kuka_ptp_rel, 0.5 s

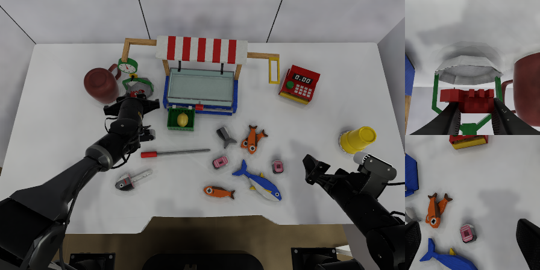R joints 6 45 -33 -1 37 33, 238 -283 168, 70 8 -71, -27 -89 -37, 90. L joints -26 106 -65 81 28 80, 469 191 77, 76 12 -63, -14 99 2, 28. Camera 127 2 757, 31 -1 -95, -2 -100 0

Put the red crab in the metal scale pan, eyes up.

R: GRIP(89.0)
L: PTP_REL {A1 0.84, A2 2.67, A3 -1.26, A4 5.38, A5 0.14, A6 -6.25}
L: GRIP(22.3)
